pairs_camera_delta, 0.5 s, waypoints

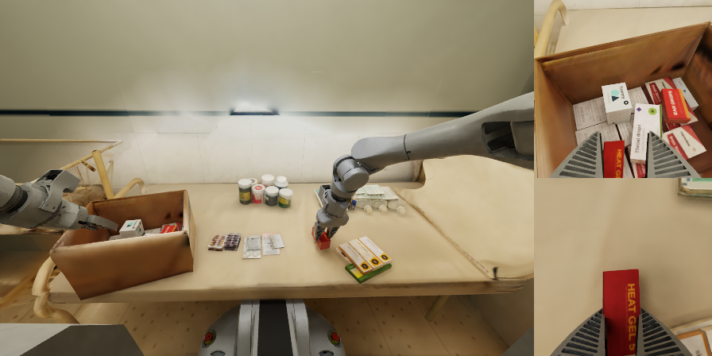R 216 231 762, -3 74 67, 99 -7 13, 35. L -500 149 598, 0 44 90, 100 1 -1, 52. Base. Camera 604, 0 -89 -45

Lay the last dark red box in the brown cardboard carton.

R: position x=-40 y=-71 z=-39 rotation rx=+9.1 ry=-18.6 rz=-7.1 grip=-3 | L: position x=+73 y=-66 z=-41 rotation rx=+5.1 ry=+16.5 rz=+10.7 grip=+1 | base forward=+0 left=+0 turn_left=+0.0
